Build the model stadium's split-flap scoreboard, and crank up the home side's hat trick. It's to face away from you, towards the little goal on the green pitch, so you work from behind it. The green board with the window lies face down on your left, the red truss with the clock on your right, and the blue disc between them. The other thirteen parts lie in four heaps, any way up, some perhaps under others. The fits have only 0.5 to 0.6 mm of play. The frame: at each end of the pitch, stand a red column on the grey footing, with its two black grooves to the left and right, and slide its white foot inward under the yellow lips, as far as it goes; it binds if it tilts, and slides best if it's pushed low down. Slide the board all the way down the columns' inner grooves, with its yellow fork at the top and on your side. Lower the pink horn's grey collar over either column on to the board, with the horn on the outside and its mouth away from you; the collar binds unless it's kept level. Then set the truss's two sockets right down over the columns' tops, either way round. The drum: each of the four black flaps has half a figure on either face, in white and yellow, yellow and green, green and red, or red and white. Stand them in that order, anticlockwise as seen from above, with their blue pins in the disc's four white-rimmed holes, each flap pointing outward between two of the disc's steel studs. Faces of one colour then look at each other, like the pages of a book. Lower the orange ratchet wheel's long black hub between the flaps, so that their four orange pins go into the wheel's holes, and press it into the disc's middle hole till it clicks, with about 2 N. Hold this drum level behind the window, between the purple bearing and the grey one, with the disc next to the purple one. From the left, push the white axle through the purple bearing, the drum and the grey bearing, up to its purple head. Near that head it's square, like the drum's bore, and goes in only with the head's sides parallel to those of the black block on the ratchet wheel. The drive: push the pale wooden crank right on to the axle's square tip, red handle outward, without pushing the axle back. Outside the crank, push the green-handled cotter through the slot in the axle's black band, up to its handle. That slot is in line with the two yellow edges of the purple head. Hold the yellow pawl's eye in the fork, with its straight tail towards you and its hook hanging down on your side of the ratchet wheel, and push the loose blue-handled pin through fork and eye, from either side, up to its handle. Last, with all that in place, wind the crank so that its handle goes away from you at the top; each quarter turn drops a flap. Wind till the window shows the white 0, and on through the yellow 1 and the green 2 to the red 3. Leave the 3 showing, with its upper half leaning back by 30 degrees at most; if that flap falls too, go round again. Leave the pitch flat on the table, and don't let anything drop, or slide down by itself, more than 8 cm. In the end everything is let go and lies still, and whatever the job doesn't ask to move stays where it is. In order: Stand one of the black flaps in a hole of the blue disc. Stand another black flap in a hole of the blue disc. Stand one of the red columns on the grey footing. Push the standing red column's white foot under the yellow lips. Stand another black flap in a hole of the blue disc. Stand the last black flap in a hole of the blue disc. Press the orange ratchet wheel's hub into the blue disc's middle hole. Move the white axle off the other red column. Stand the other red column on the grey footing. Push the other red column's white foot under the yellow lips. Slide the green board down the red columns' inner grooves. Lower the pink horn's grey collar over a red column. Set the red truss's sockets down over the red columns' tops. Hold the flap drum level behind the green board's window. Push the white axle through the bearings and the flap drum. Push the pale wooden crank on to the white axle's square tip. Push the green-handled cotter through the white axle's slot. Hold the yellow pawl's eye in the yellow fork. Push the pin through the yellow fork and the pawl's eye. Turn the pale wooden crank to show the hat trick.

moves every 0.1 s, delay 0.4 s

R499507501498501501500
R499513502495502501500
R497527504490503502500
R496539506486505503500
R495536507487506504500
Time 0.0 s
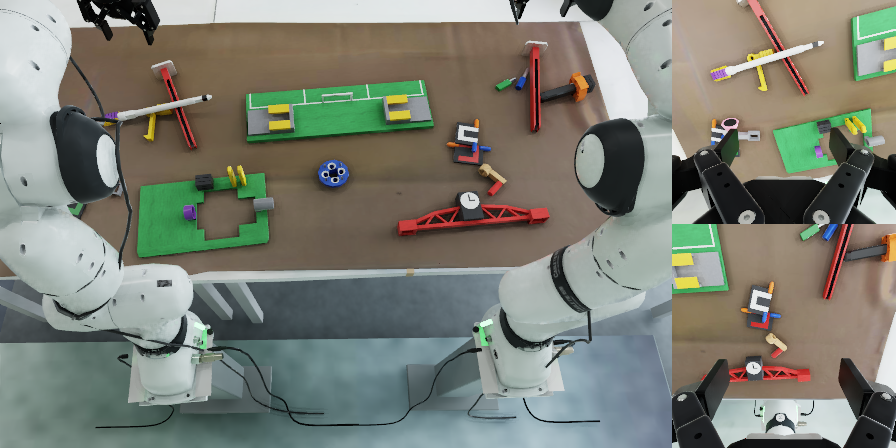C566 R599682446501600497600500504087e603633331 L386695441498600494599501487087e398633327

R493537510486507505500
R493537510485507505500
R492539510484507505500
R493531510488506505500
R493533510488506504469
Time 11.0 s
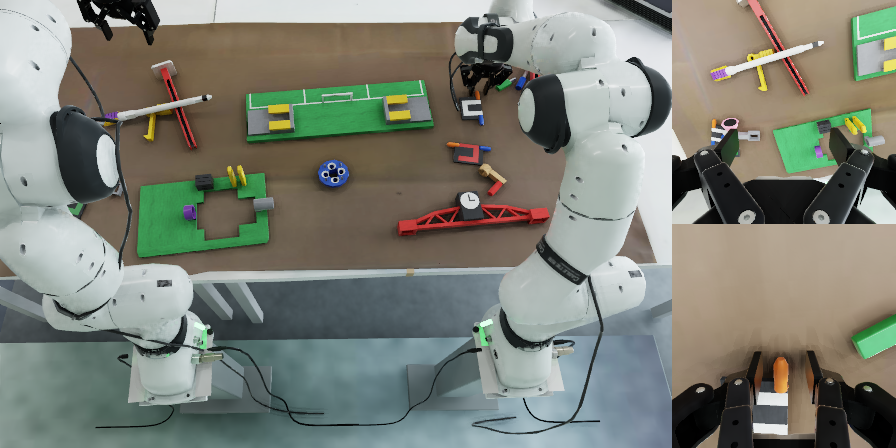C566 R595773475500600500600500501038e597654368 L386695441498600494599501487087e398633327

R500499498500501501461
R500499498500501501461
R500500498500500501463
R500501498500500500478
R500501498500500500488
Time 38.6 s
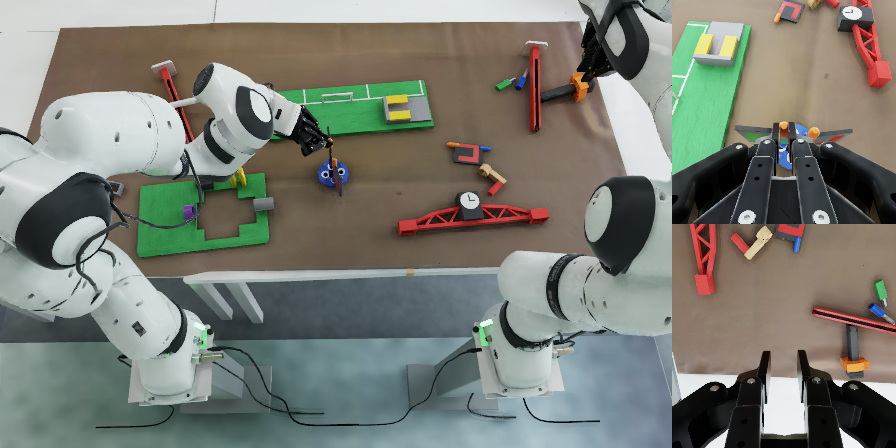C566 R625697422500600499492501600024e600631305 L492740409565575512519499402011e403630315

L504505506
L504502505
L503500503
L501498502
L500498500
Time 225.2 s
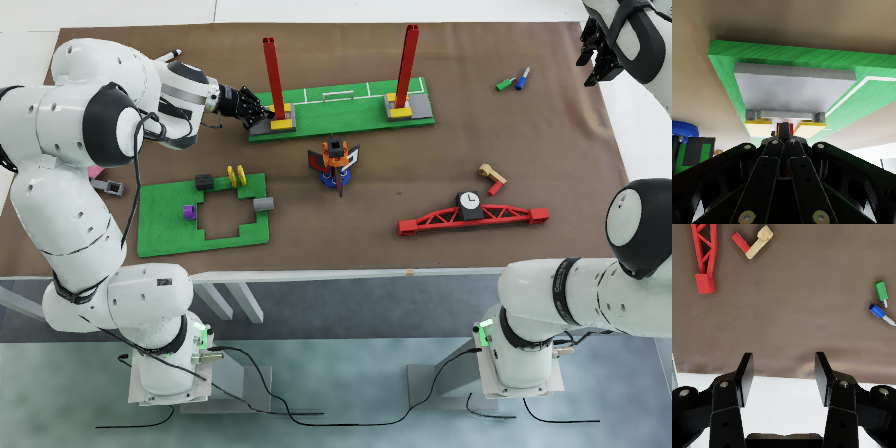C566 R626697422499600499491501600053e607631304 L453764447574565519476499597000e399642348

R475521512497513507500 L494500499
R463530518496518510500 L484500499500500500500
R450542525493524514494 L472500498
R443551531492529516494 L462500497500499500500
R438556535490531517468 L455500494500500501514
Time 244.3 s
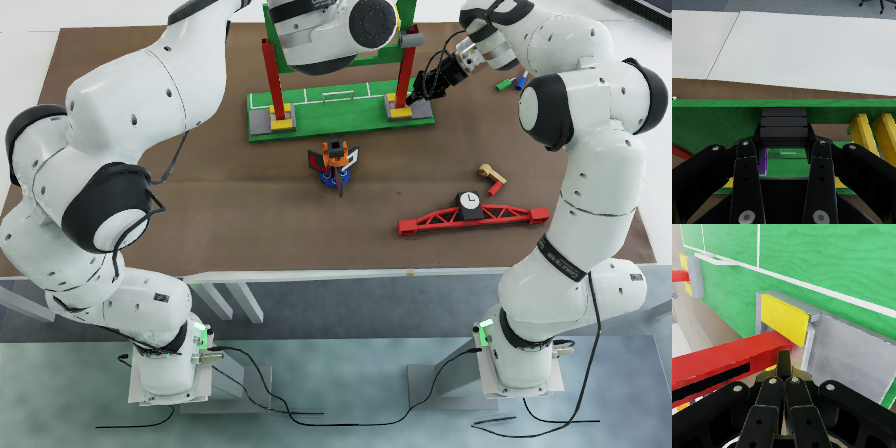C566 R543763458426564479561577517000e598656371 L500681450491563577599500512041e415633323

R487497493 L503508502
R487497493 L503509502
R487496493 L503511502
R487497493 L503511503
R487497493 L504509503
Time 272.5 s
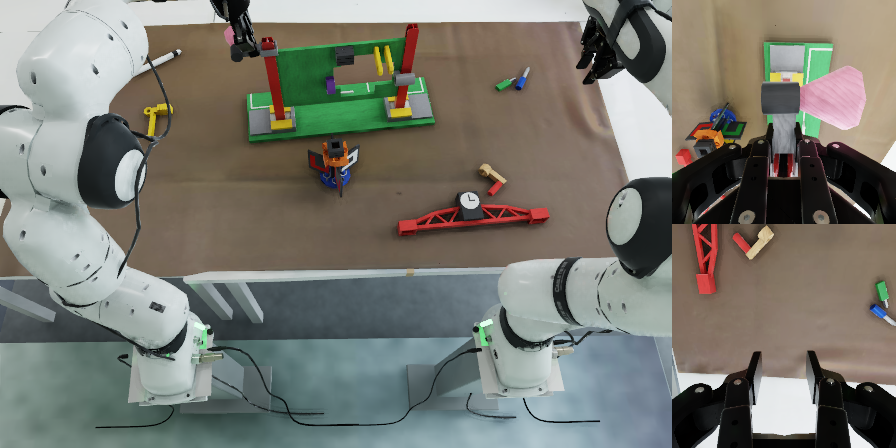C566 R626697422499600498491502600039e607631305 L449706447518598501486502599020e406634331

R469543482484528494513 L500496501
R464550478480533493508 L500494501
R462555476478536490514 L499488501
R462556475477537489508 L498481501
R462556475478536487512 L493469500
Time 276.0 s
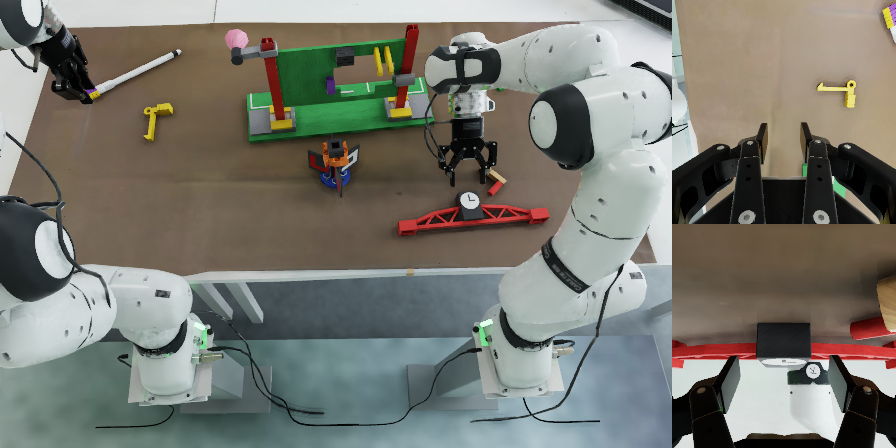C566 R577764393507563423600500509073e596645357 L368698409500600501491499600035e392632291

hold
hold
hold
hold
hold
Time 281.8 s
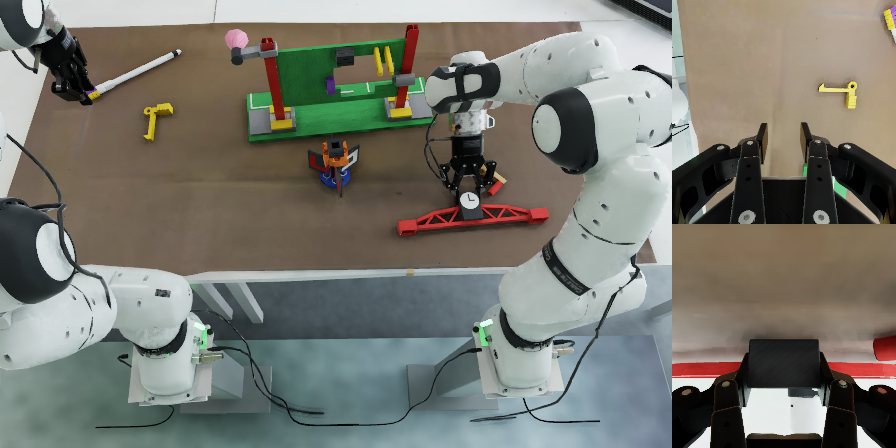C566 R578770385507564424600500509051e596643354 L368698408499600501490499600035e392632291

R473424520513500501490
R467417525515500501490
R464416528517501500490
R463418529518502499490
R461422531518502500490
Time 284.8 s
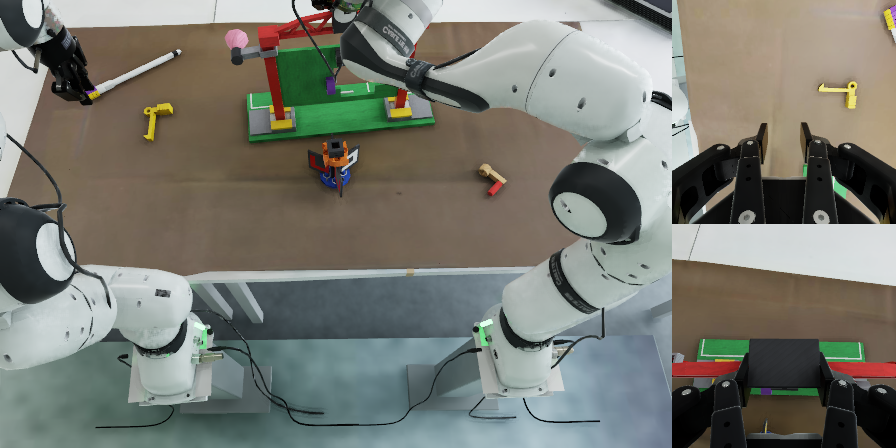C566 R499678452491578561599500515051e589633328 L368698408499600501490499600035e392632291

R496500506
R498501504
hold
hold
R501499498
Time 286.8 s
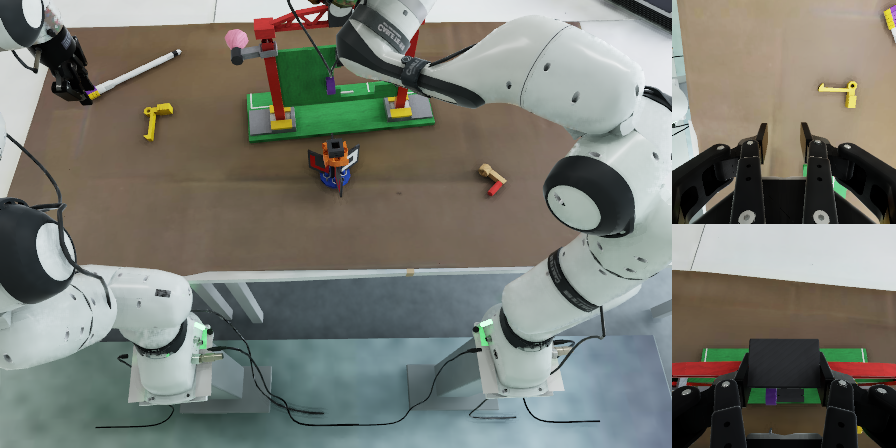C566 R497677455491577563599501513051e588634330 L368698408500600501490499600035e392632291

hold
hold
hold
hold
R500502500
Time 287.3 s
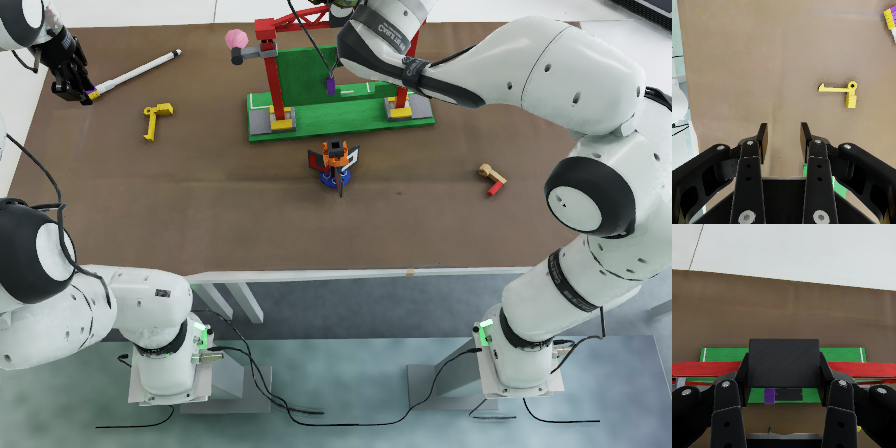C566 R497677454492577563599501512051e588634330 L368698408500600501490499600035e392632291

R499503500
R498506500
R497508499500499501490
R497507500
R497505500
R496502501
R496500501
R496499502
R496499502
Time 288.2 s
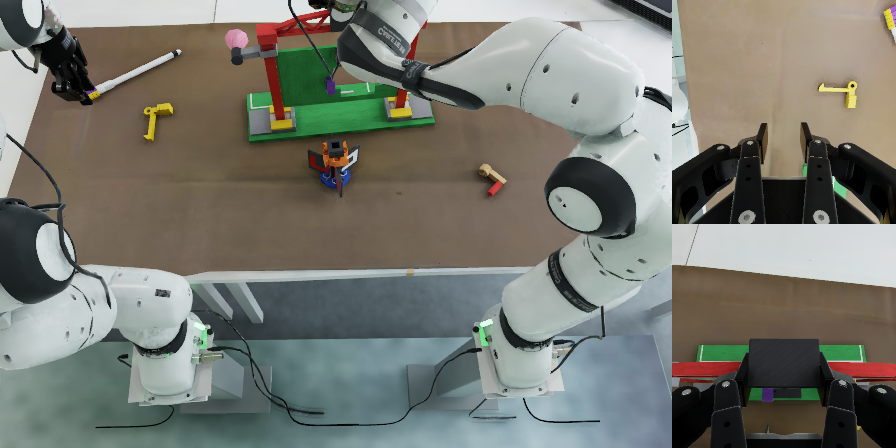C566 R498680454492578563599500512051e588634330 L368698408500600501490499600035e392632291

R497500502
hold
hold
hold
hold
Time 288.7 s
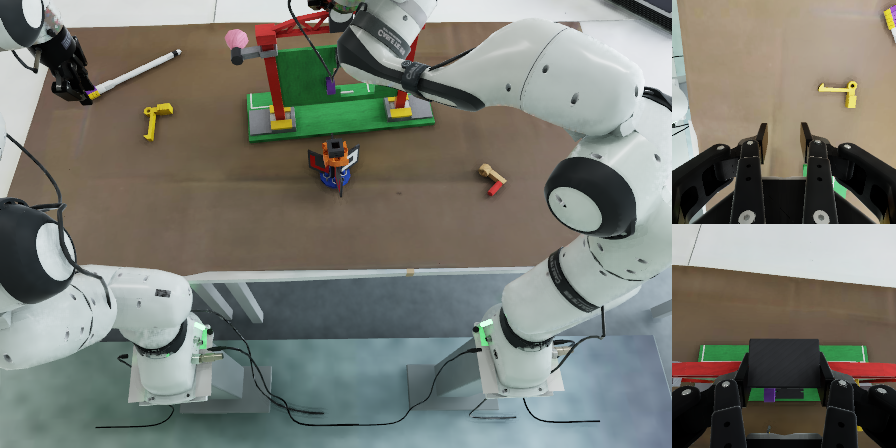C566 R497680454491577563599501513051e589634330 L368698408500600501490499600035e392632291

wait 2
R500501500
R501502500
R501503500
R501503500
R501503500
R501502500
hold
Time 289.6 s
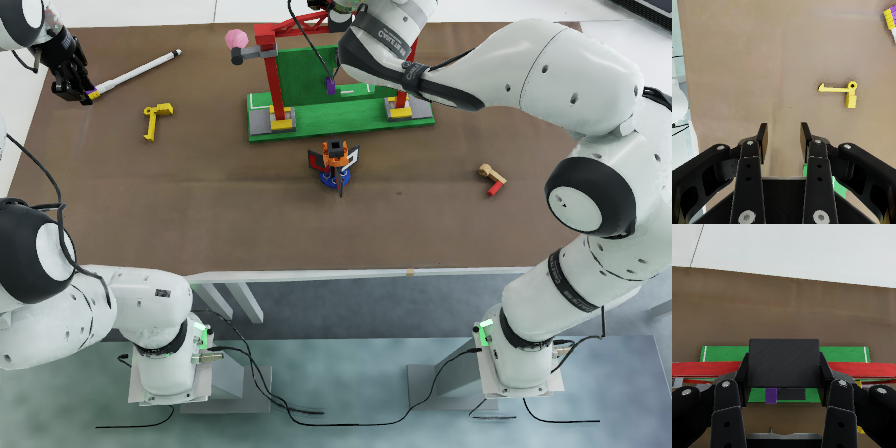C566 R497680454491577563599501513051e589634330 L368698408500600501490499600035e392632291

R501502500
R501503500
R501506500
R501508500
R501510500
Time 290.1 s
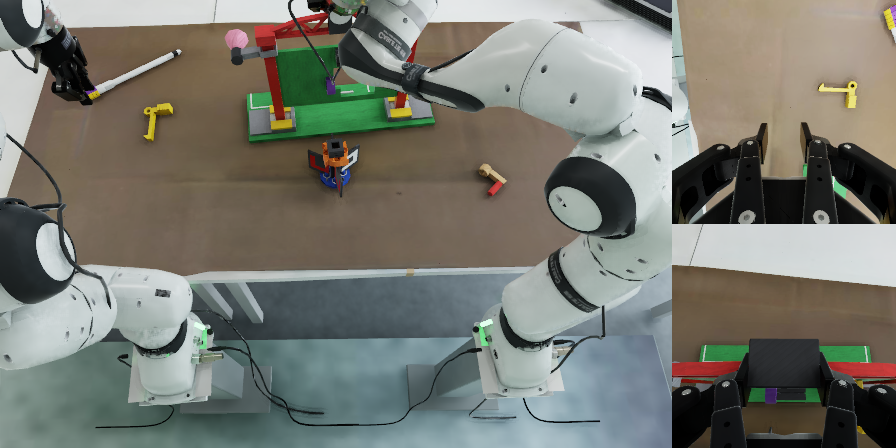C566 R497681454490577563599501513051e589634330 L368698408500600501490499600035e392632291

R501511500
R501512499499501500490
R501512499
R501512499498500499490
R501513498
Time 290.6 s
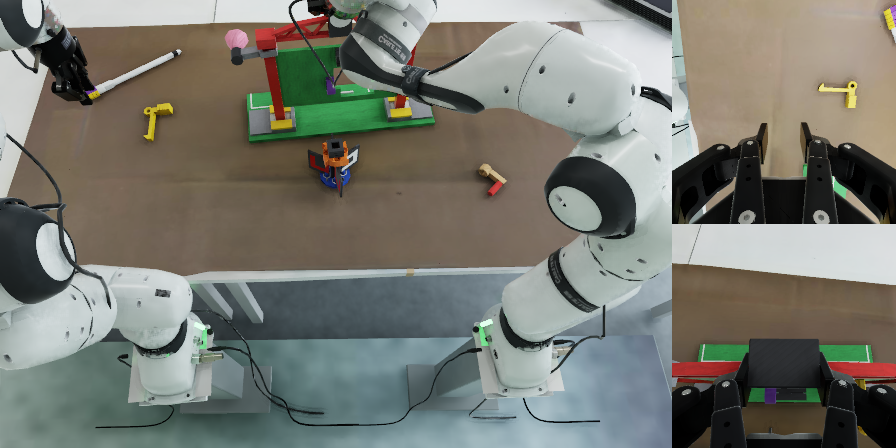C566 R497684454491577563599501513051e589634330 L368698408500600501490499600035e392632291

R501514498
R501516498
R501519497497501499490
R501521497496501499490
R501522496496501498490
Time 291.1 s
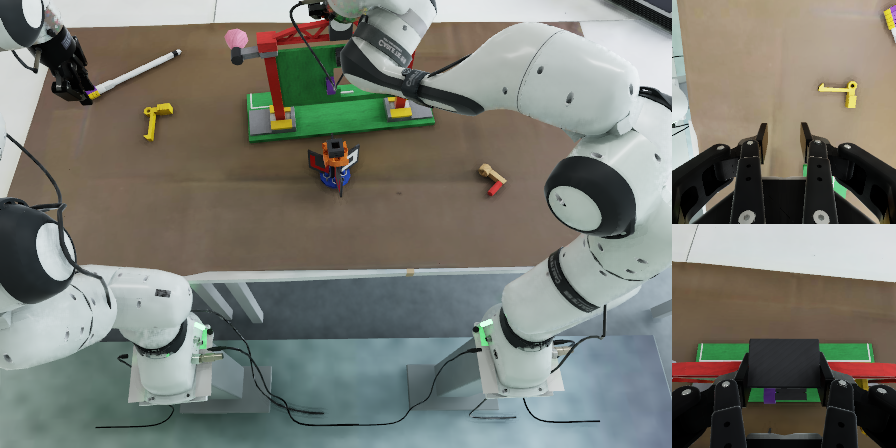C566 R497686454491577563599502513051e589634330 L368698408500600501490499600035e392632291

R502524496496501498490
R502524496496501498490
R502524496496501498490
R501524496496501498490
R501524496496501498490
R501524496495501498490
R501524496495501498490
R501524496495501498490
R501524496495501498490
R501520497496501499517
R501516497497501499517
R501511498498500499517
R500504499499500500512
R499497501
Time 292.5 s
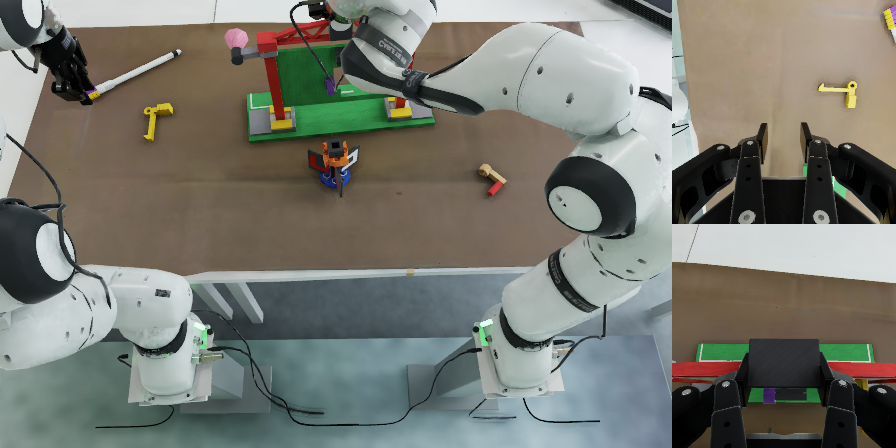C566 R497686454491577563599502513051e589634330 L368698408500600501490499600035e392632291

R499494501501500500500
R499494500
R499494499
R500489494
R500484489
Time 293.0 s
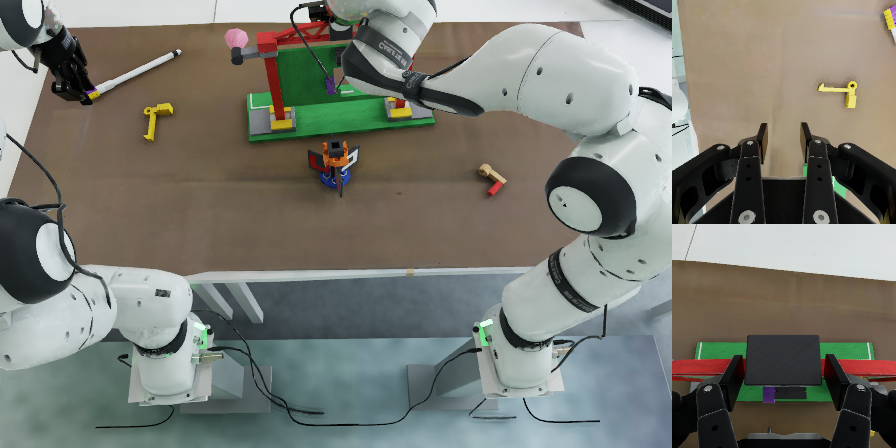C566 R498687453491577563599501513067e589634330 L368698408500600501490499600035e392632291

R500481481497502502500
R501481473495504504500
R501494466490510509500
R501507461485514514500
R500528458481519519500
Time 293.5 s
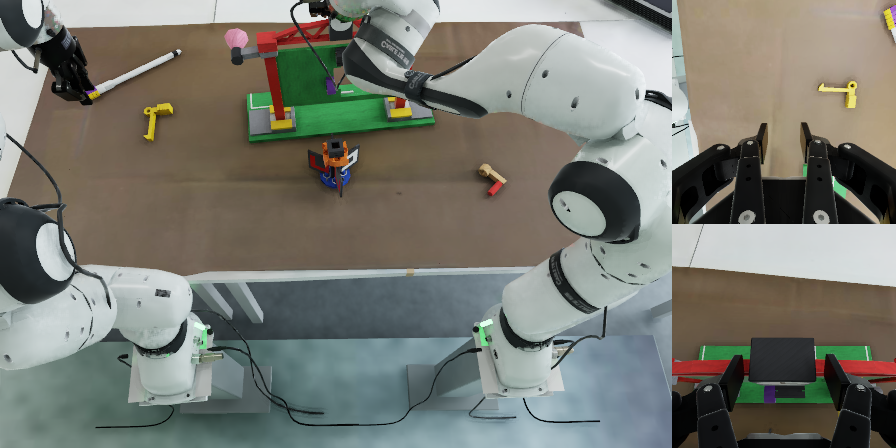C566 R498682453490576565599502513067e590633327 L368698408500600501490499600035e392632291

R499543458477523523500
R500553458475527524500
R500555459474528524500
R500554460474529523492
R499552461474530522492
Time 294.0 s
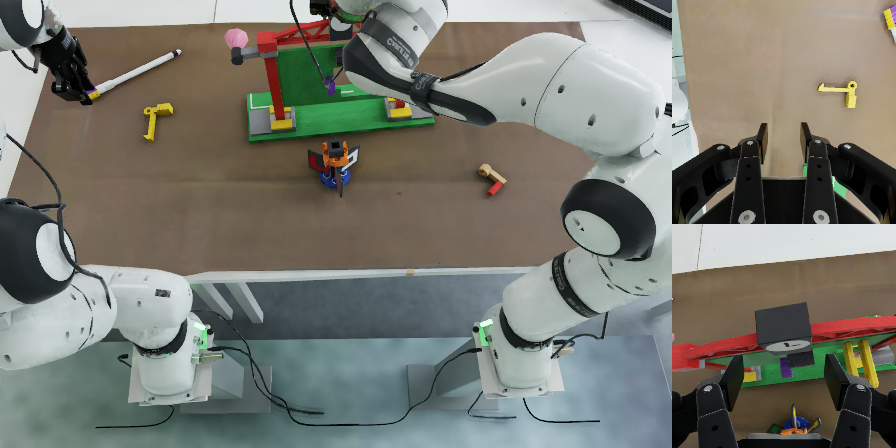C566 R498680443487580558598518497067e592632321 L368698408500600501490499600035e392632291

R498550461474531521493
R497549461473531519500
R497549460473531518500
R496548460472531516500
R495548460471532514500
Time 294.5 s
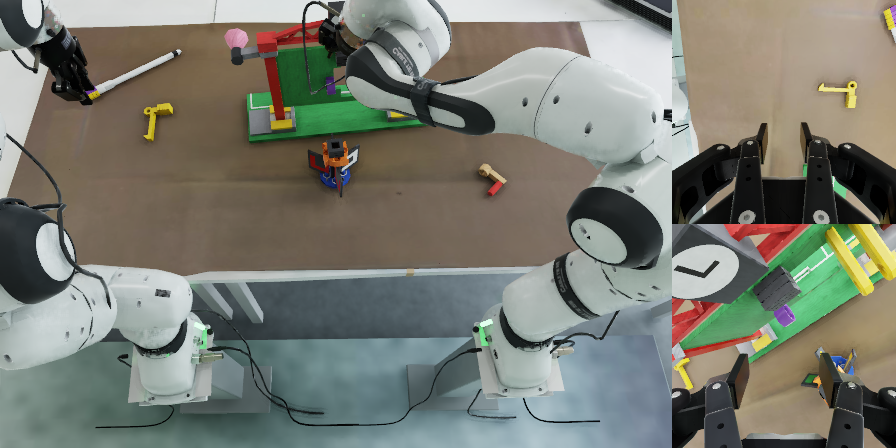C566 R499699430480591537581536453060e593631319 L368698408500600501490499600035e392632291

R495547460471532513500
R494544463472529511500
R493540467474526509500
R491531474479520507500
R490524480483514505500
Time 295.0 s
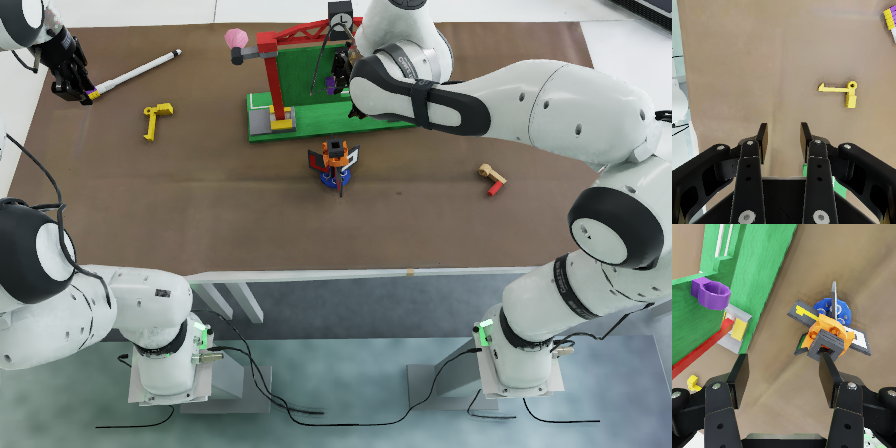C566 R500718418474595515546526415060e593631319 L368698408500600501490499600035e392632291

R488514486488508504500
R488508490492504504500
R488503493494501504500
R488502493495500503500
R489502494495499503500
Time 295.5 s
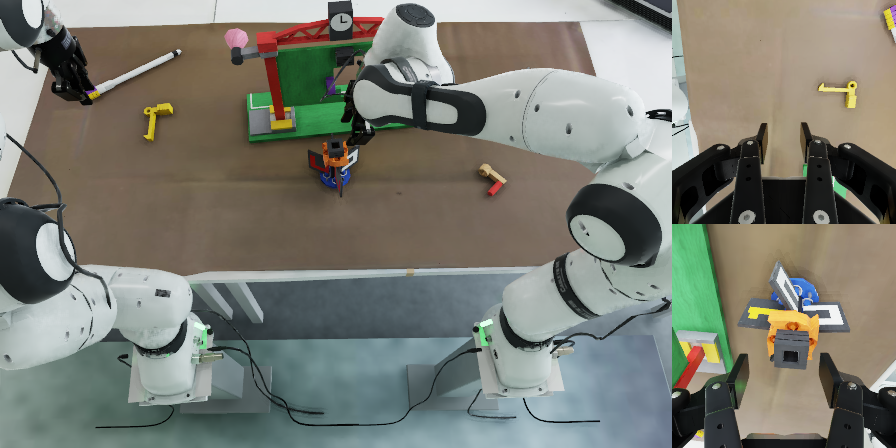C566 R502730409469595500517506402060e593631319 L368698408500600501490499600035e392632291

R489502494495499503500
R490502494496499502500
R491501496497498502500
R493499498498498501500
R495498500
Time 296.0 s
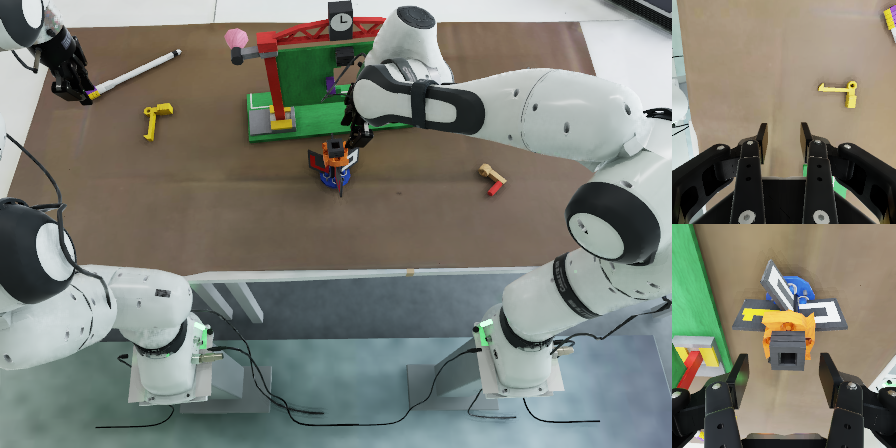C566 R501731408468595499513503401060e593632320 L368698408500600501490499600035e392632291

R498498502
R499499502
hold
hold
R502500500
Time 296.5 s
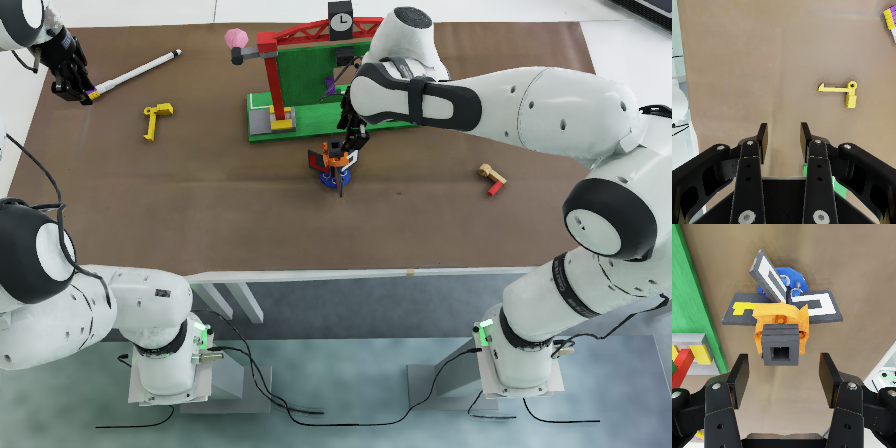C566 R499732406467594495514500401060e592632321 L368698408500600501490499600035e392632291

R502500500
R502500500
R502500500
R502500500
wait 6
R500502499
R500505499
R498511499
R497516499500499500500
R496515501
R495516503
R494516504
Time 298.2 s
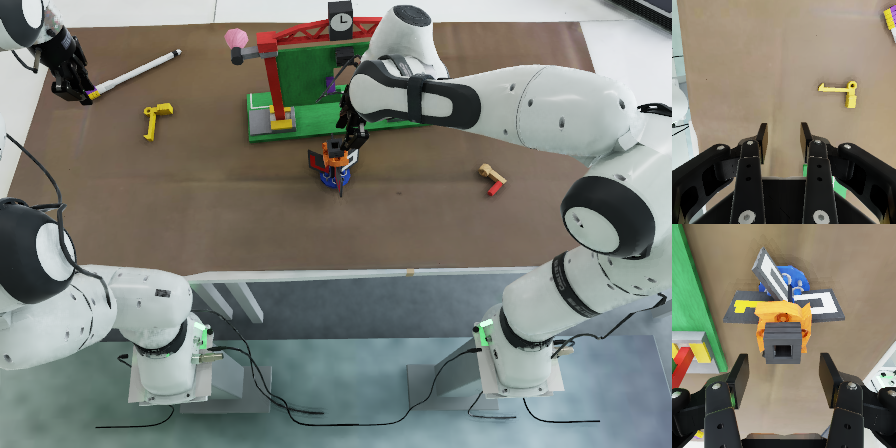C566 R499732407467594495515499401060e592632322 L368698408500600501490499600035e392632291

R493515504
R493514504
R493513503
R493513503
R494511503
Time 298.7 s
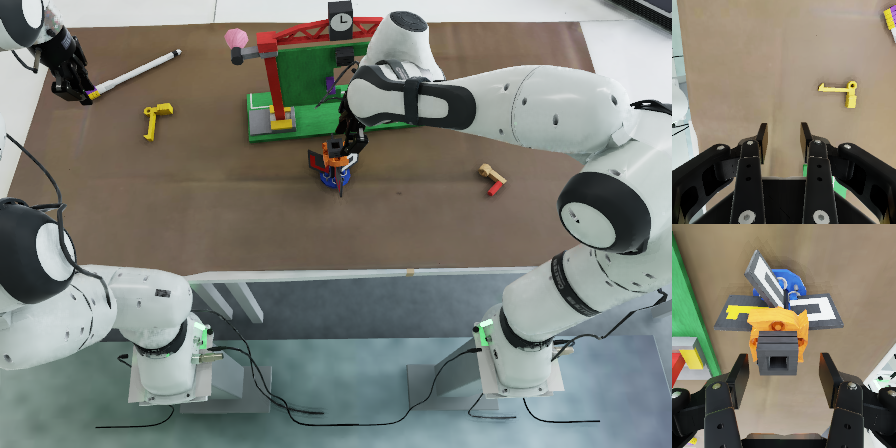C566 R498736406468594493516498401060e591632324 L368698408500600501490499600035e392632291

R495510503
R495508503
R496507503
R496506503
R496505503
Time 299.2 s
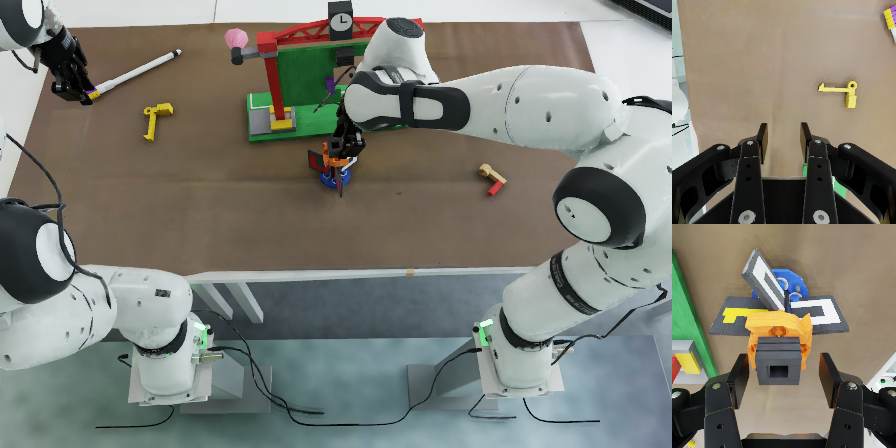C566 R497739406468594493516498401060e590633326 L368698408500600501490499600035e392632291

R496505503
R496504503
R497504502
R498503500
R498501500
hold
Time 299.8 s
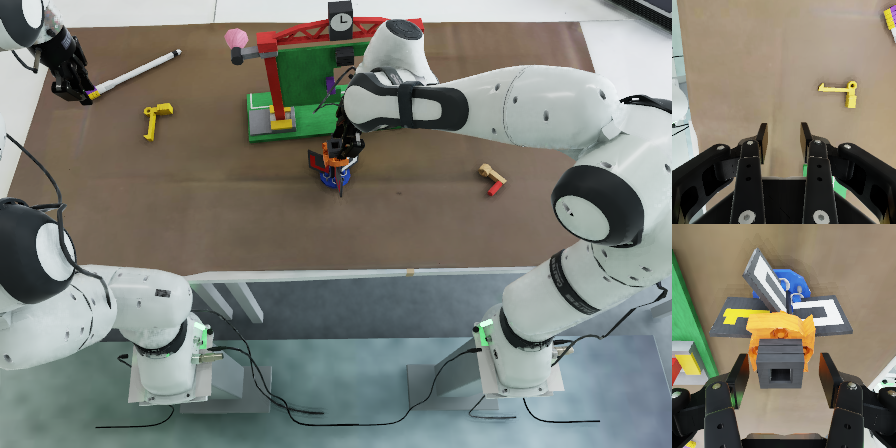C566 R497740406467594493516498401060e590633327 L368698408500600501490499600035e392632291

hold
hold
hold
hold
R501499500500500500460
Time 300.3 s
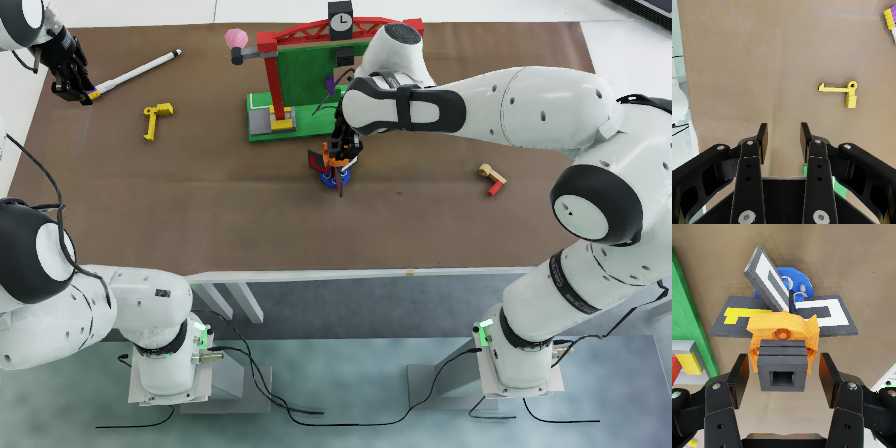C566 R496741406467594494516500401060e590633327 L368698408500600501490499600035e392632291

R501499500500500500460
R500499500500500500460
R500499500500500500460
R500499500500500500463
R500499500500500500463
R500499500500500500463
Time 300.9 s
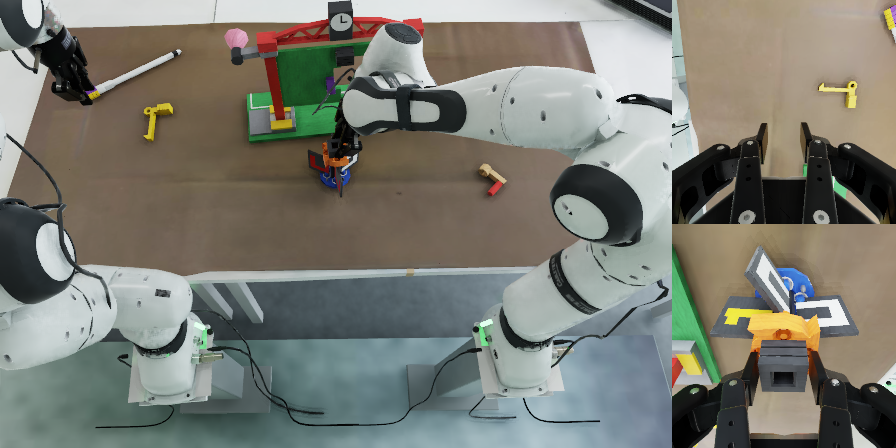C566 R496741407467594495515500401040e590633327 L368698408500600501490499600035e392632291

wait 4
R500497500
R500494500
R502486498500503502490
R504479496499505503490
R510471491497512508490
R516466485496518511490
R525467479493525515490
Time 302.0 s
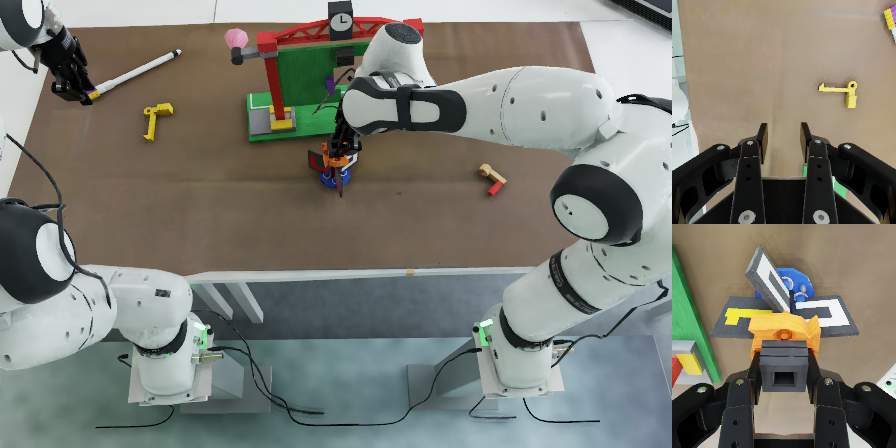C566 R496741407467594495515500401037e590633326 L368698408500600501490499600035e392632291

R532470476492530517490
R535475478490533519490
R536479481488533520490
R535483486486533521490
R533485491484532522490
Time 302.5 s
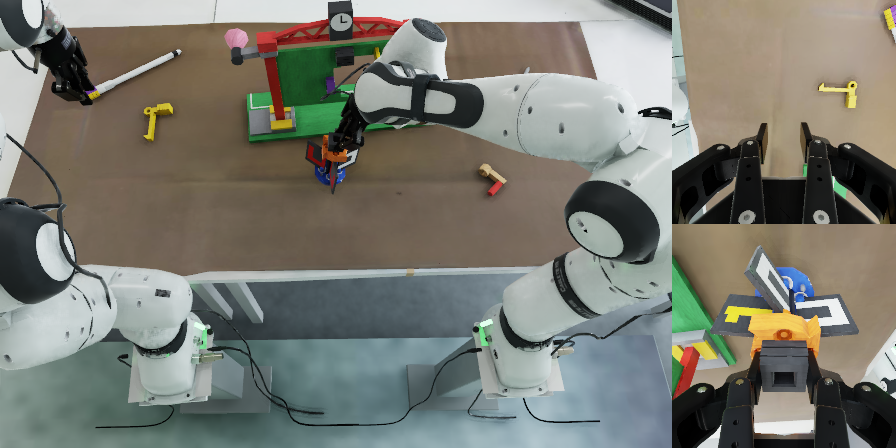C566 R497732405453588495497493400037e594631319 L368698408500600501490499600035e392632291

R531488497482530523490
R529490502481528524490
R526493506479525526490
R524493509478523527490
R523495515476520528490
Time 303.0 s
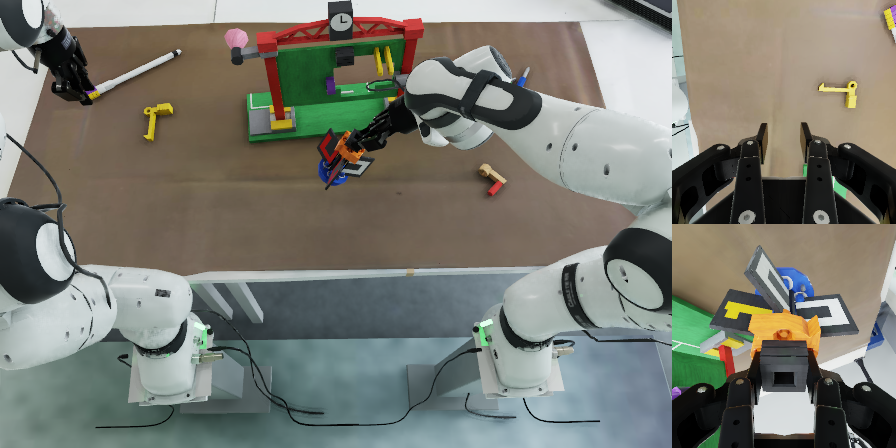C566 R509726401430571504463468413037e603631303 L368698408500600501490499600035e392632291

R522497520476519529490
R521501528474517530490
R521506535473515530490
R521512543471513531490
R520515550470511532490
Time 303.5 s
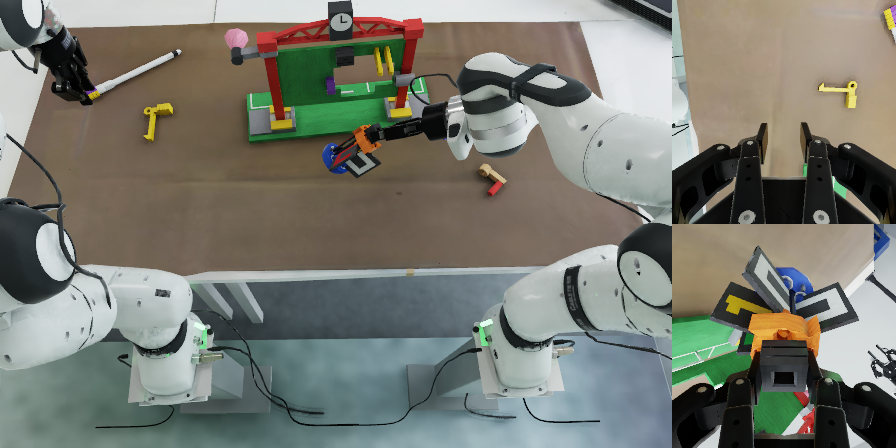C566 R519725405414549513454433442037e607631303 L368698408500600501490499600035e392632291

R517516553472509530490
R514517553474506527490
R509515544479503521490
R504510535483501517490
R500503522489500511490
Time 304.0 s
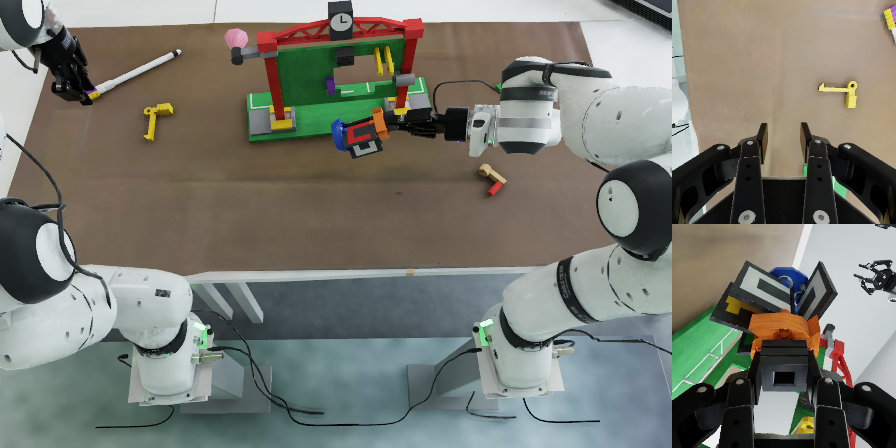C566 R528728416404519520476406477037e605631319 L368698408500600501490499600035e392632291

R498496513493499508490
R497492506495499505490
R498489503496499505490
R498489502496499505490
R498490501497499504490
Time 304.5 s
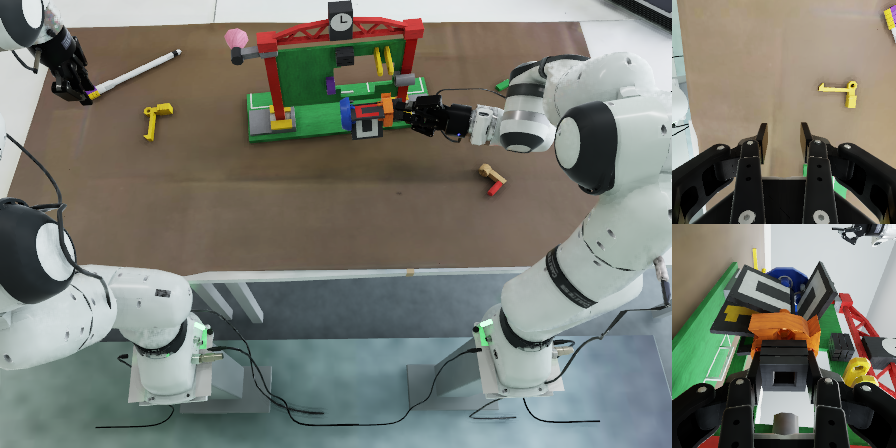C566 R532735429403505523495400497037e600636341 L368698408500600501490499600035e392632291

R499492501498499504490
R499495501
R499498500
hold
R499502500
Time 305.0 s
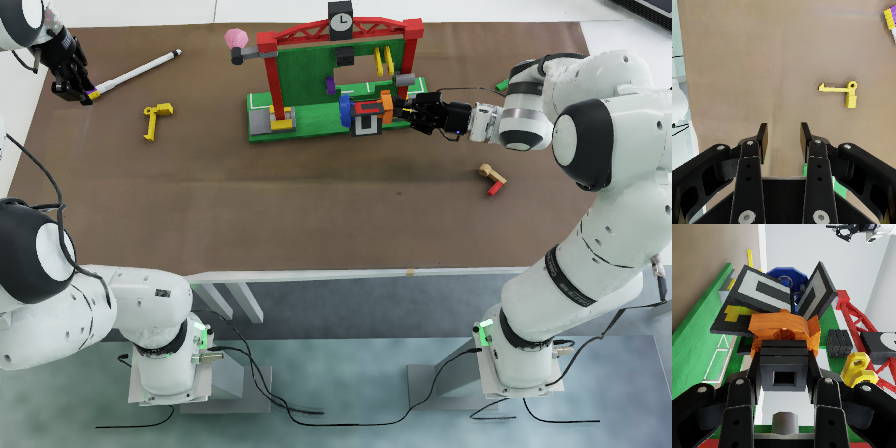C566 R531733430403502522498400500037e599637342 L368698408500600501490499600035e392632291

R499502500
hold
hold
hold
hold
